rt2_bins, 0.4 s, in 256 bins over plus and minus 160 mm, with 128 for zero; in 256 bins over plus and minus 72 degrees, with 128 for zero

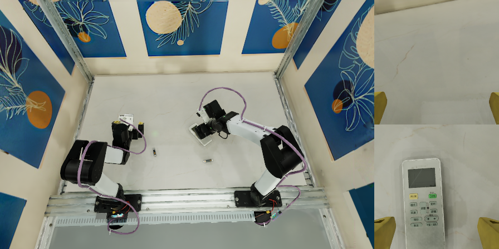R 329 -94 70, 38 28 -88, 56 -83 -2, 76. L 374 286 67, 92 4 -40, -2 -99 -15, 93. Camera -176 3 956, 51 -1 -86, -3 -100 -1

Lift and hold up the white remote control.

0 131 138 130 128 128 131 46 128 128 128 128 128 128 0
